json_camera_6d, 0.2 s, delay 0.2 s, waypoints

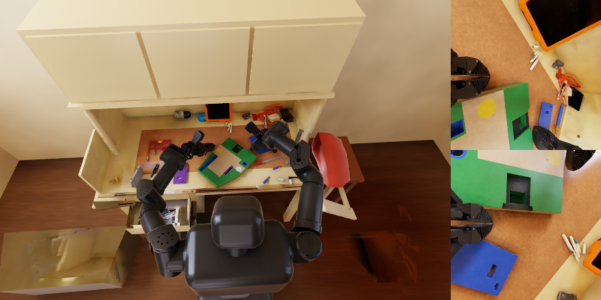R 158 -8 1474, -31 28 91, 63 -65 42, 0. L -78 -21 1485, 63 -13 76, 65 63 -43, 0. Camera 1249, -1 -55 -83
{"right": {"position": [0.158, -0.008, 1.474], "rotation": [-0.707, -0.707, -0.024, 0.634, -0.649, 0.420], "gripper": 0.000}, "left": {"position": [-0.078, -0.021, 1.485], "rotation": [0.422, -0.770, -0.479, 0.648, 0.625, -0.435], "gripper": 0.000}}

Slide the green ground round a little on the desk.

{"right": {"position": [0.150, 0.003, 1.467], "rotation": [-0.705, -0.709, -0.025, 0.635, -0.646, 0.423], "gripper": 0.000}, "left": {"position": [-0.069, -0.011, 1.478], "rotation": [0.417, -0.777, -0.473, 0.658, 0.616, -0.433], "gripper": 0.000}}
